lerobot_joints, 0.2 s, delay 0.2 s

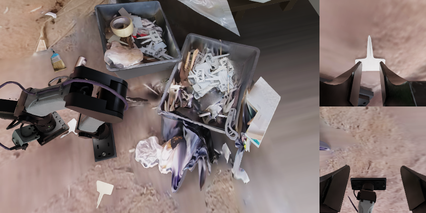R joints -12 86 110 -87 -5 -9, 277 -277 300, 45 0 -89, -2 -100 -2, 87. L joints 163 57 27 -48 -10 -46, -143 270 24, -26 -10 -96, -49 87 4, 30. Camera 198 -13 772, 5 36 -93, 97 -22 -3
{"right_j1.pos": -11.7, "right_j2.pos": 86.2, "right_j3.pos": 109.6, "right_j4.pos": -87.0, "right_j5.pos": -5.3, "right_j6.pos": -8.8, "right_grip.pos": 100, "left_j1.pos": 162.5, "left_j2.pos": 57.2, "left_j3.pos": 27.2, "left_j4.pos": -47.6, "left_j5.pos": -9.9, "left_j6.pos": -45.6, "left_grip.pos": 35}

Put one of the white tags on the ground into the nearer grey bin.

{"right_j1.pos": -11.7, "right_j2.pos": 86.2, "right_j3.pos": 109.6, "right_j4.pos": -87.0, "right_j5.pos": -5.3, "right_j6.pos": -8.8, "right_grip.pos": 100, "left_j1.pos": 163.4, "left_j2.pos": 58.5, "left_j3.pos": 25.7, "left_j4.pos": -45.4, "left_j5.pos": -9.6, "left_j6.pos": -45.0, "left_grip.pos": 35}
